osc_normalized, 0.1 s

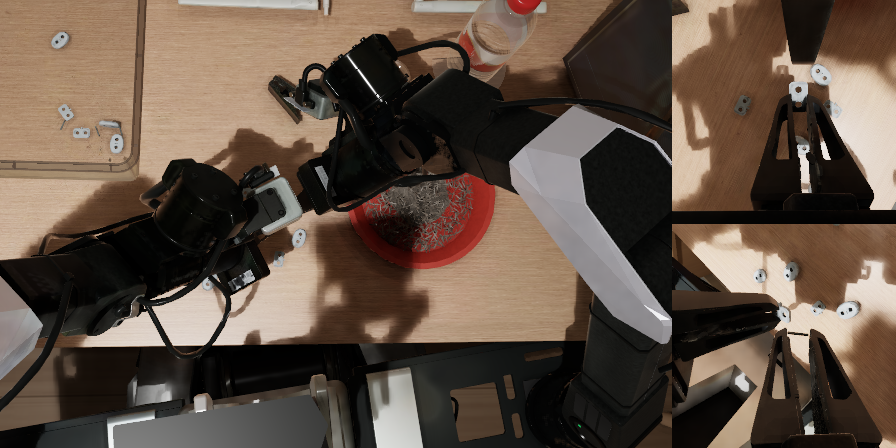R 248 -57 92, -23 62 -75, 23 -71 -66, 11. L 236 -18 82, 21 -56 -80, -94 -34 0, 8. Camera 149 -19 850, 10 -9 -99, -14 -99 8

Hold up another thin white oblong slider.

[-0.002, 0.005, 0.000, -0.037, 0.035, -0.084, 0.88, 0.000, 0.000, 0.000, 0.000, 0.000, 0.000, 0.94]
